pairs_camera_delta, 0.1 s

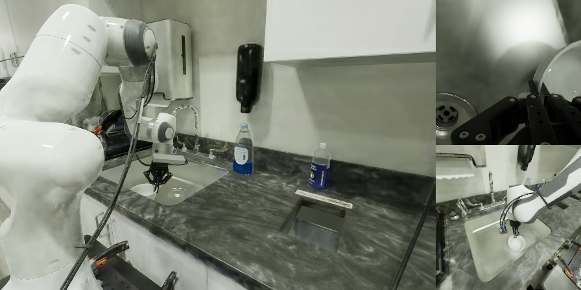R -280 204 969, -16 99 5, -85 -11 -51, 6. Camera 395, 0 -96 -27

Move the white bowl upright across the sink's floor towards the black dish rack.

position x=-68 y=-16 z=+52 rotation rx=-1.8 ry=+2.2 rz=+1.0 grip=-6
